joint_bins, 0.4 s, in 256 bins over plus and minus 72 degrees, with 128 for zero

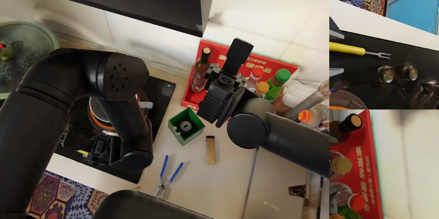R joints 105 -154 -83 -101 -111 -7 -78, 557 -28 272, 77 -9 -63, -13 -99 -3, 65. L joints 86 179 17 -107 -62 -52 -31, 237 326 71, 1 63 -78, 99 8 7, 46. Camera 148 22 886, 36 13 -93, 34 -94 0

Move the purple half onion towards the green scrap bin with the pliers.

128 128 128 128 128 128 128 157 136 127 135 132 121 112 126 108
